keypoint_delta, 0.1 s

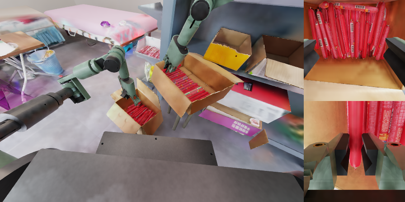R 89 367 531, -16 89 42, 40 45 -80, 13. L -132 542 421, 2 100 1, -75 1 66, 71. Base. Head 5 52. Camera 876, 0 79 62, 100 0 0

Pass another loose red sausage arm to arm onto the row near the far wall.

R501515504505506489494494510 L515534502516503493504498509 B500500500 E499499
